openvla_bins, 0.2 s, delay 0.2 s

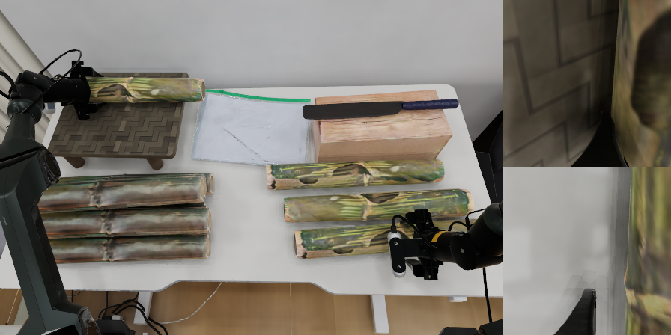R 358 170 810, -7 15 99, -7 -99 14, 82. L -411 -209 957, 27 -22 94, -1 -97 -22, 62. Camera 855, -6 -48 -88

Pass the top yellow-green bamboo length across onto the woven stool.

128 128 129 128 128 128 209 128 129 128 128 128 127 191
